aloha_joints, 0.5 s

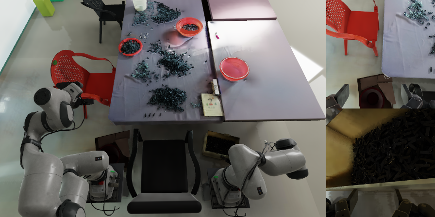R joints -78 93 10 -104 88 149 -146, 238 -526 116, 56 42 -71, -17 -78 -60, 66. L joints 9 -63 4 -164 -3 127 10, 339 472 864, 44 1 -90, 8 -100 3, 89. Camera -169 -19 1756, 48 3 -88, 4 -100 -1
[0.150, -1.099, 0.066, -2.866, -0.054, 2.214, 0.175, 0.99, -1.370, 1.630, 0.181, -1.823, 1.542, 2.608, -2.556, 0.74]

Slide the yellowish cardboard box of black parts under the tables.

[0.150, -1.099, 0.066, -2.866, -0.054, 2.214, 0.175, 0.99, -1.354, 1.632, 0.194, -1.803, 1.537, 2.597, -2.543, 0.74]
